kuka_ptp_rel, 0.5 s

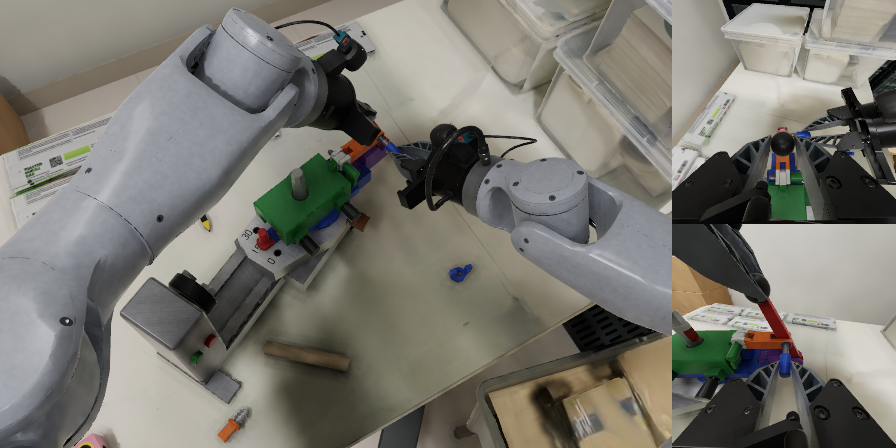R joints -103 -35 84 -114 55 25 -10, 478 -266 144, 85 21 -49, 24 -97 0, 12. L joints 2 -92 9 -52 -74 37 -27, 516 -224 210, 17 -63 -76, -97 -26 0, 27. Camera 117 23 809, 41 -21 -89, -47 -89 0

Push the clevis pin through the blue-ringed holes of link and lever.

R: PTP_REL {A1 0.92, A2 -0.23, A3 -0.29, A4 0.19, A5 0.03, A6 0.61, A7 -0.03}
R: GRIP(0.0)
L: PTP_REL {A1 0.05, A2 -0.04, A3 0.02, A4 0.20, A5 0.09, A6 -0.07, A7 -0.14}
L: GRIP(0.0)
